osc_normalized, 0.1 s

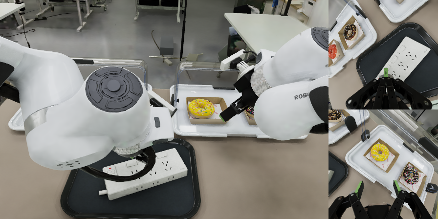R 481 -210 115, 50 19 -85, 60 -78 18, 88. L 335 75 77, 47 2 -88, -47 -84 -26, 0. Camera -70 11 538, 79 -2 -61, 0 -100 4

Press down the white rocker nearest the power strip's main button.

[0.000, 0.000, 0.000, 0.000, 0.000, 0.000, -1.00, -0.009, 0.000, 0.033, 0.000, 0.000, 0.000, 0.08]
